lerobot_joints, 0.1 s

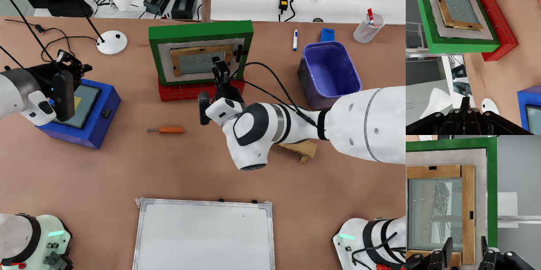R joints 68 16 -12 -127 -128 124 63, 500 -36 283, 96 27 -8, 8 3 100, 44. L joints -34 -30 21 -150 140 184 -35, 438 330 344, 73 -37 -57, -51 26 -82, 0. Camera 0 2 927, 38 0 -93, 1 -100 1
{"right_j1.pos": 67.8, "right_j2.pos": 16.1, "right_j3.pos": -11.6, "right_j4.pos": -126.9, "right_j5.pos": -127.9, "right_j6.pos": 123.7, "right_j7.pos": 63.3, "right_grip.pos": 50, "left_j1.pos": -34.3, "left_j2.pos": -30.0, "left_j3.pos": 20.7, "left_j4.pos": -150.1, "left_j5.pos": 139.6, "left_j6.pos": 183.9, "left_j7.pos": -34.7, "left_grip.pos": 1}

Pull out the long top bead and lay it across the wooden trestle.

{"right_j1.pos": 67.7, "right_j2.pos": 19.7, "right_j3.pos": -11.5, "right_j4.pos": -124.7, "right_j5.pos": -130.8, "right_j6.pos": 120.9, "right_j7.pos": 66.4, "right_grip.pos": 50, "left_j1.pos": -34.3, "left_j2.pos": -30.0, "left_j3.pos": 20.7, "left_j4.pos": -150.1, "left_j5.pos": 139.6, "left_j6.pos": 183.9, "left_j7.pos": -34.7, "left_grip.pos": 0}
